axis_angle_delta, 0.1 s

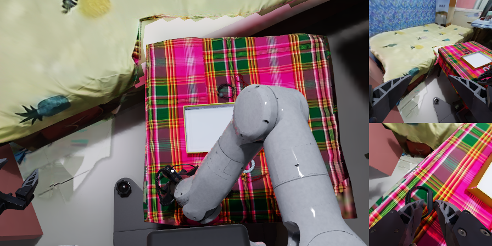R 225 35 20, 32 25 -91, 63 -78 1, 25. L 256 403 261, 75 -33 -57, -38 -92 3, 79. Camera 86 14 1169, 27 -2 -96, -8 -100 0

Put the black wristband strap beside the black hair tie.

right position: 0.2 0.1 -0.3; gripper: 0.0
